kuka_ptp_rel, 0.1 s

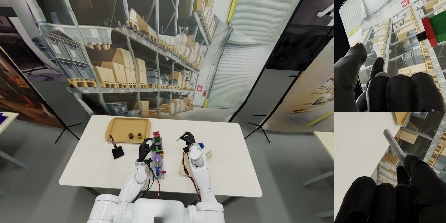R joints -81 -72 79 -109 -11 37 9, 552 -131 259, 58 81 -2, -72 52 46, 6, tips 21 -128 197, 18 -146 190, -3 -123 128, 10 -123 116, 29 -121 107. L joints 97 -76 -66 -96 24 -24 41, 465 84 298, 42 -75 51, 82 55 13, 26, tips -2 128 219, -3 159 203, -14 122 126, 0 125 114, 14 123 106. Camera -74 -20 1255, 66 1 -75, 5 -100 3

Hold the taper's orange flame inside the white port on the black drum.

R: PTP_REL {A1 0.08, A2 -0.86, A3 -0.06, A4 -0.47, A5 1.30, A6 -0.10, A7 0.86}
R: GRIP(1.2)
L: PTP_REL {A1 0.12, A2 0.17, A3 -0.10, A4 -0.06, A5 -0.07, A6 -0.03, A7 -0.01}
L: GRIP(26.3)
